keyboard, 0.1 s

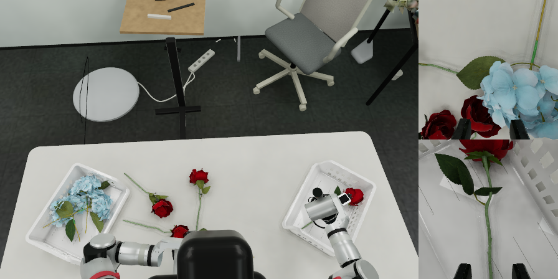R 505 1299 320, 38 91 15, 46 -4 -88, 36. L -57 1261 184, 11 94 32, 8 31 -95, 35. Camera 1417, 0 89 46, 100 0 0

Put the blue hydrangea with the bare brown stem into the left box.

L> d10 f5 s7 e1
